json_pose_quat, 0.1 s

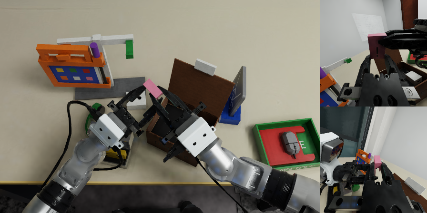R 333 -9 234, 71 65 27, 57 -75 32, 16. L 354 4 195, 61 -73 30, -69 -68 -25, 35. Camera 78 -9 677, 46 -1 -89, -1 -100 0
{"right": {"position": [0.333, -0.009, 0.234], "rotation": [0.162, -0.518, -0.310, -0.781], "gripper": 0.016}, "left": {"position": [0.354, 0.004, 0.195], "rotation": [0.245, 0.499, -0.319, 0.768], "gripper": 0.035}}

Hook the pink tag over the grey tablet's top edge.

{"right": {"rotation": [0.162, -0.518, -0.310, -0.780], "gripper": 0.000}, "left": {"gripper": 0.051}}
